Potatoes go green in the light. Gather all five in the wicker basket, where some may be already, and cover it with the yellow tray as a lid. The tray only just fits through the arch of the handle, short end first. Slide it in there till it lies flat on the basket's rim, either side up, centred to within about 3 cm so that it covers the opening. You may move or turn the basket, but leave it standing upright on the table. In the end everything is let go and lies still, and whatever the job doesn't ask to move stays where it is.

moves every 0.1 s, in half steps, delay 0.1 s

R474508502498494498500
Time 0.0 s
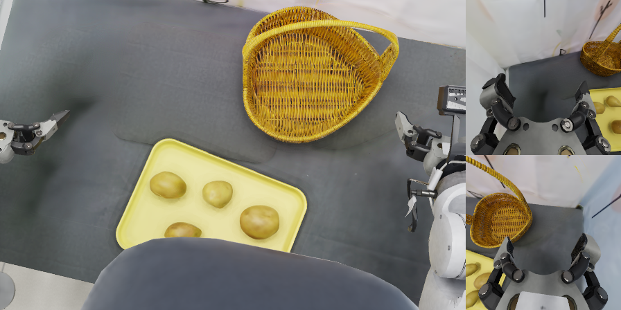C580 R578707303507559581600499492121e563702180 L428701311542531585589503455121e416686179

R448514503497490496500
R430520506495486497483
R424520505496484499483
R424520505496484499489
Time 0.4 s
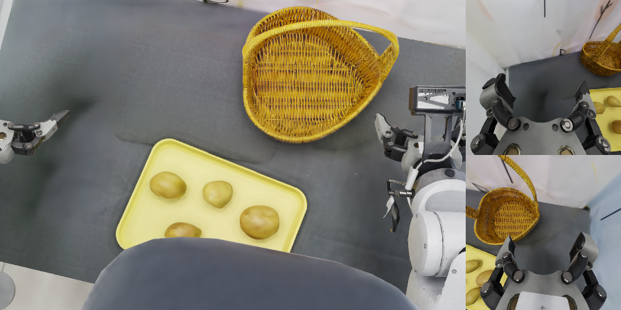C580 R566711304502561579600496500106e562702180 L428701311542531585589503455121e416686179

R452512503498492498500
R452512505498492498472
R438514505497488496472
R422516505495484497482
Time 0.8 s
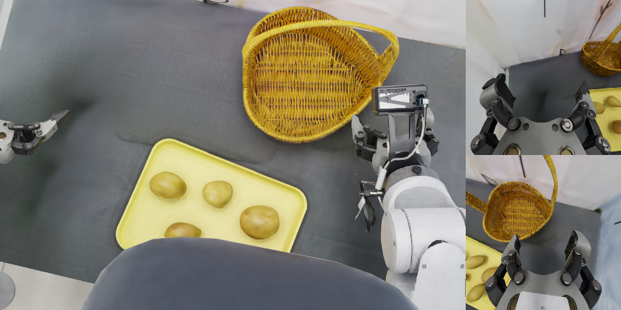C580 R555714304498562578600494507081e560703180 L428701311542531585589503455121e416686179

R448510505498490498500
R450510505498490498475
R438514505497488496476
R422518505495484497485
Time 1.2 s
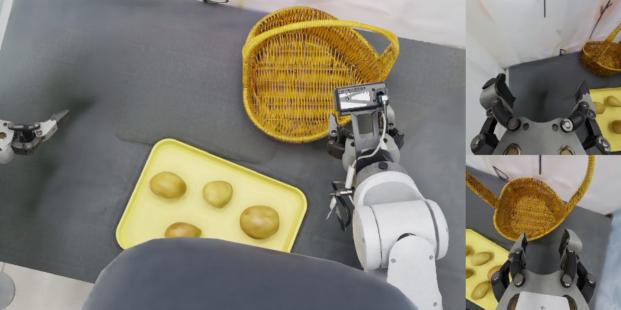C580 R545716305494564577599492514062e559703182 L428701311542531585589503455121e416686179

R450512505498490498500
R452510505498490498490
R440516506497488496491
R422520507497484496494
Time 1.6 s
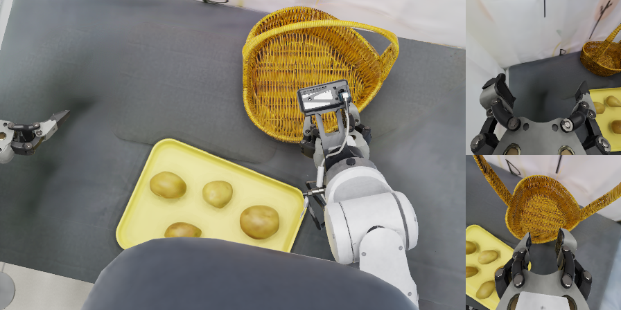C580 R532720306489566574597490523046e557703185 L428701311542531585589503455121e416686179

R450512505498490498500
R452514505498490498500
R444518506497488496500
R436522505497486496500
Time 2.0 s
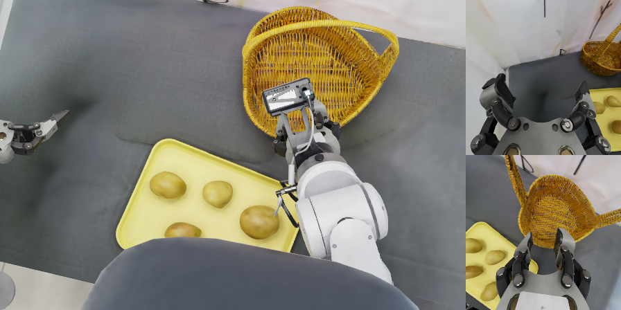C580 R521724306485568572594488531045e554704188 L428701311542531585589503455121e416686179

R450514507500488498500
R460514505500492498500
R468512504498494498500
R472510504498494500500
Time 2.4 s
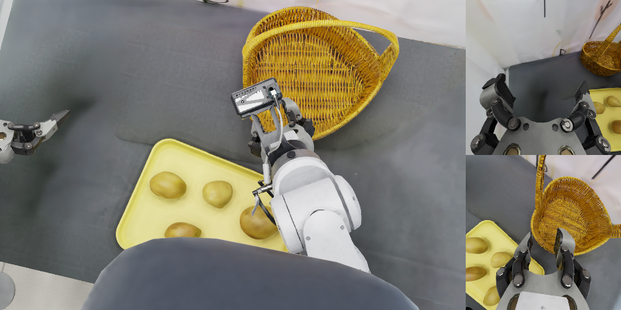C580 R513727307481569570592487537045e553704190 L428701311542531585589503455121e416686179

R478506505
R482506502500496498500
R484506502
R484506504500496500500
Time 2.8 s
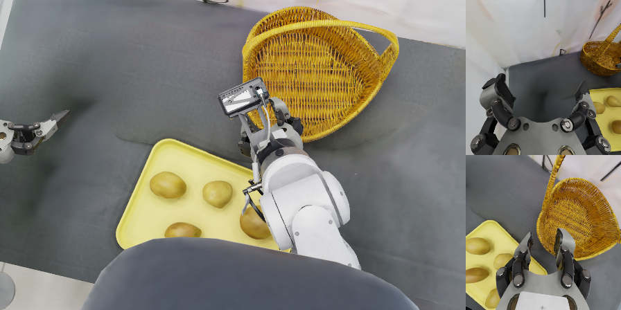C580 R510728308480569569591487539045e552704192 L428701311542531585589503455121e416686179

R484504502
R484504502500496500500
R488502502
R496500503
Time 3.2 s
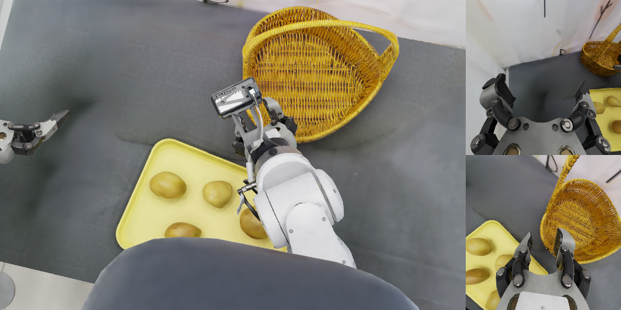C580 R507730308479570568590487541045e551704193 L428701311542531585589503455121e416686179

hold
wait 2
R493516511
R491532519
R491544521500498498500
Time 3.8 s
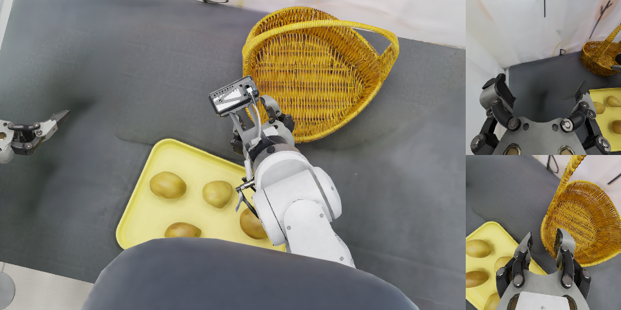C580 R507731309478569569590487542045e551704194 L428701311542531585589503455121e416686179

R491544521
R493538519
R494532517
R497516510500500500460
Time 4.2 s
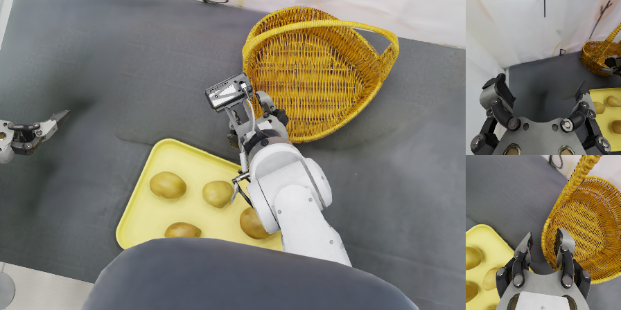C580 R505740313478569569589486542045e550703196 L428701311542531585589503455121e416686179

R498504502500500500460
R498498500500500500469
R498498500500500500488
R498498500500500502490
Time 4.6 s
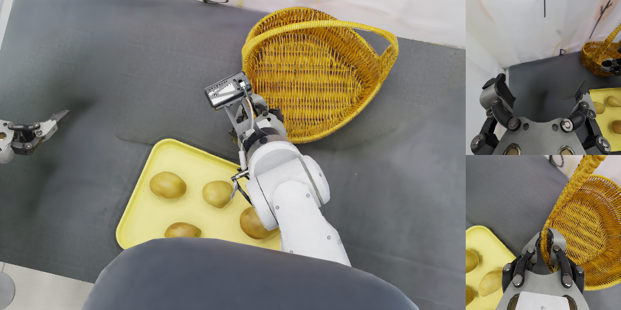C580 R505741314479570569589486543011e550703197 L428701311542531585589503455121e416686179

R498498500500500502490
R498498500500500500490
R499500492500496500490
R500500484500492500490
R504502471500488500490
R507502465500484500490
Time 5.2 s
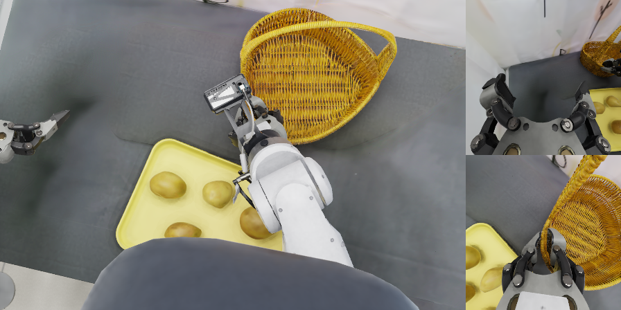C580 R504740311475569567587486547011e552703195 L428701311542531585589503455121e416686179

R510502454500480500490
R513504448500478500490
R515504447500476498490
R516506453500478498490
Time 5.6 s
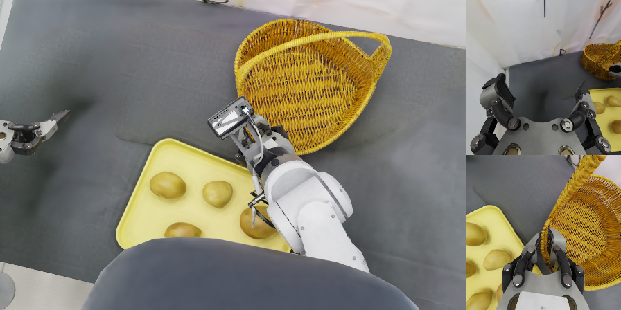C580 R505740302464569562578486561011e559703190 L428701311542531585589503455121e416686179

R513504466500486498490
R512504472500488498490
R511502474500488500490
R511502478500490500490
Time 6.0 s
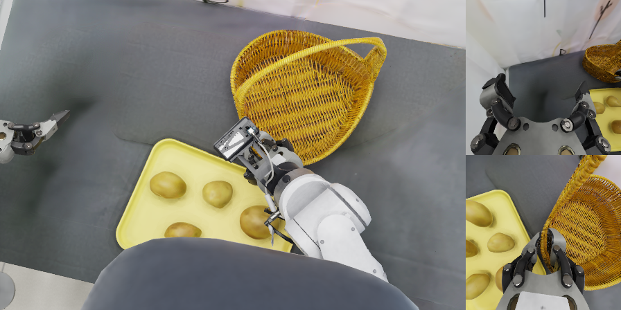C580 R506740296458569559573486567011e564703186 L428701311542531585589503455121e416686179

R507504481500492498490
R506504487
R506502487498496500490
R506502485498494500490
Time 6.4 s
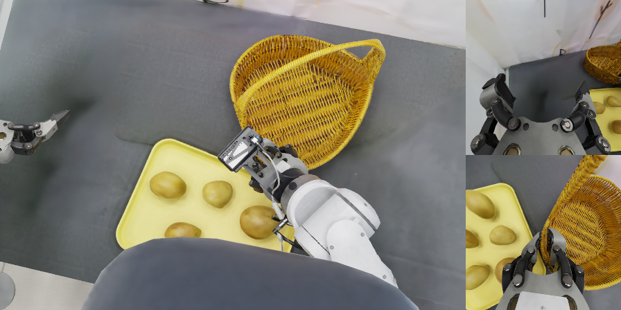C580 R507740293456569557569486571011e568702184 L428701311542531585589503455121e416686179

R506504483500492500490
R506504487500494500490
R505504491
R503502495
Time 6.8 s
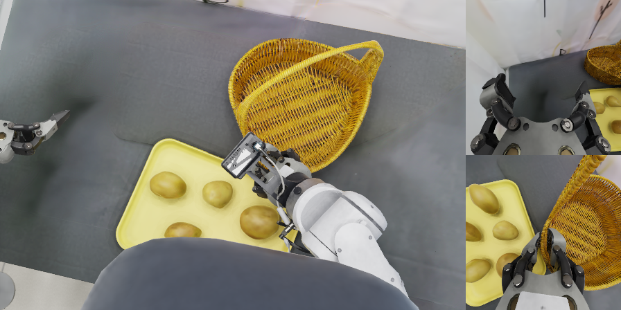C580 R508740291453569555566486574011e570701183 L428701311542531585589503455121e416686179

R502502498
R502504498
R502504498
R502502498
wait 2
R502502498500500498514
R502500498500500500514
R500498500500500500527
R500494502500500500519
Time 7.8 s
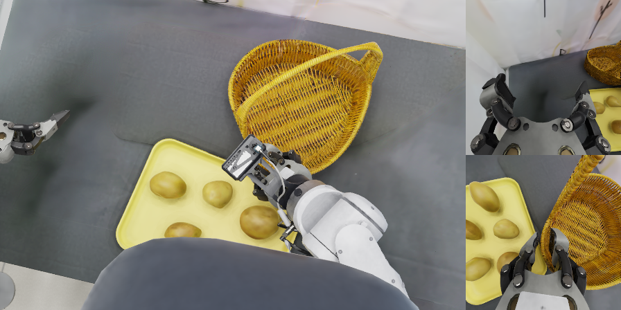C580 R508741290453569555566487574029e570701183 L428701311542531585589503455121e416686179

R508462497500504500511
R515430494502506502500
R512432472501516504500
R511454448494526503500
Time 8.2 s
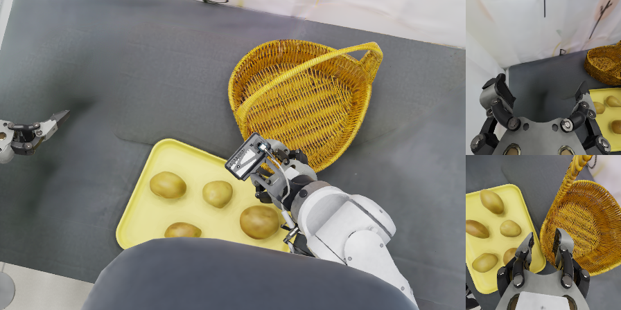C580 R510733289455569556569487571040e570701181 L428701311542531585589503455121e416686179

R503474447492520503500
R495494446492520503518
R493516438488526502518
R485520437488522504512
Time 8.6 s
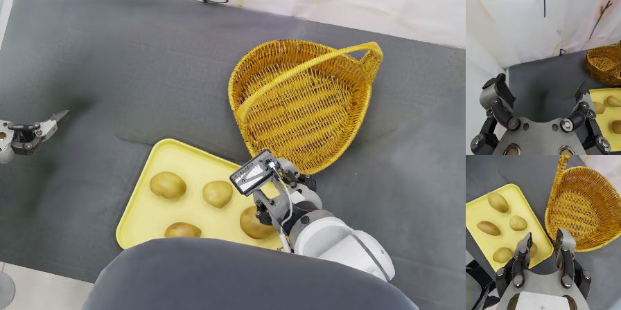C580 R512729279465572560581491558051e567700170 L428701311542531585589503455121e416686179

R492518445488520504540
R499518450488518502538
R500516454490516501526
R499512462492514501508
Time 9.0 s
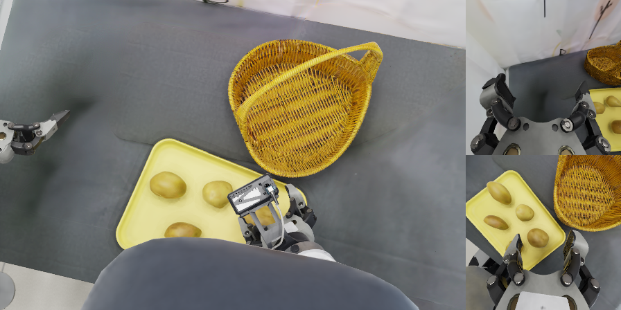C580 R512733269473576559588496546091e563697160 L428701311542531585589503455121e416686179

R497506478494508503500
R498504484496506503513
R502506484496508501513
R500506482494508501508
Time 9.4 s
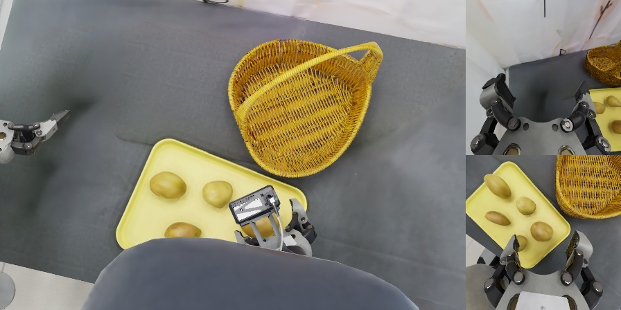C580 R513735264477579557592498540106e561695156 L428701311542531585589503455121e416686179

R498504484494506501500
R498502488496506501500
R498504488498506500500
R498504486496506501500
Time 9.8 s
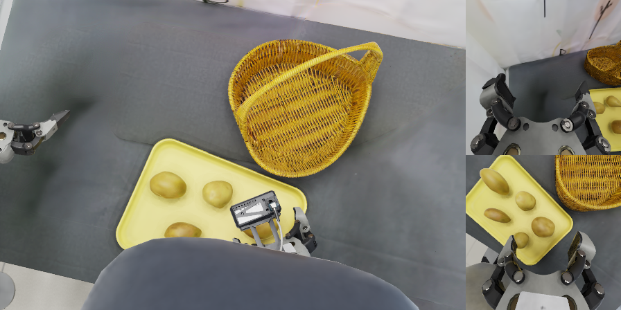C580 R513736261479580556593499537108e559694154 L428701311542531585589503455121e416686179

R498502488496506501500
R499500496
hold
hold
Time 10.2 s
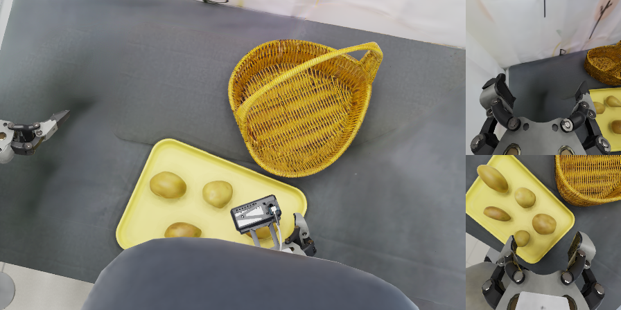C580 R513737260480581555594500534108e558694153 L428701311542531585589503455121e416686179

hold
R495520511498502500495
R493542519494506501495
R492558527492508499490
R492564531492508499492
R494554527494504499490
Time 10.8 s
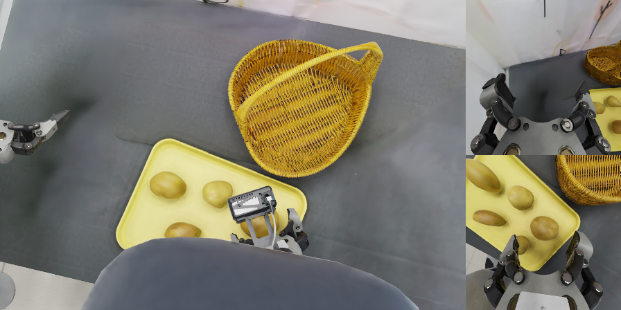C580 R511746263482584552595501530099e555696156 L428701311542531585589503455121e416686179

R495544521498502500493
R498522514500502500460
R501508504500500500460
R501498504500500500460
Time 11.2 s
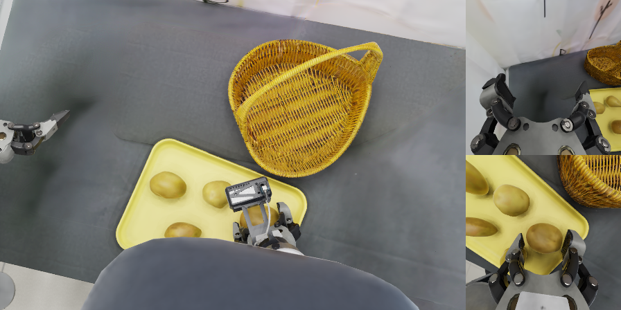C580 R510753266483585550596502529076e552698161 L428701311542531585589503455121e416686179

R500500502500500500460
R501498504500500500460
R500498502500500500460
R501478504504500499490
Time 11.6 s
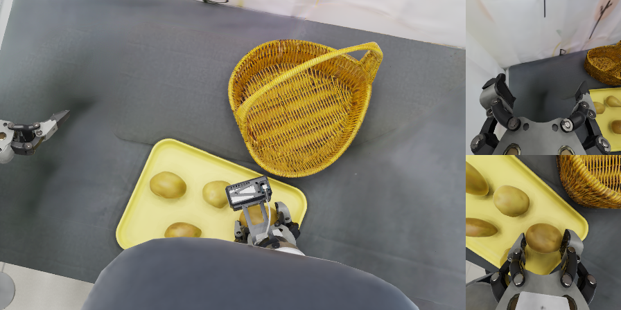C580 R510753266483585550596502529072e552698161 L428701311542531585589503455121e416686179

R499460506506500501490
R495432507509500505490
R497418506511500505490
R497444506508500503490
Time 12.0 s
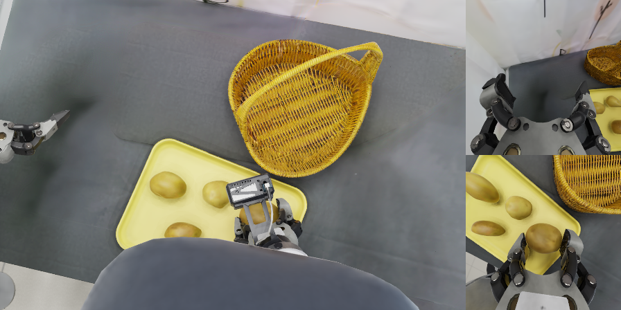C580 R510743268482582554596502528072e552697160 L428701311542531585589503455121e416686179

R498482500
hold
hold
hold
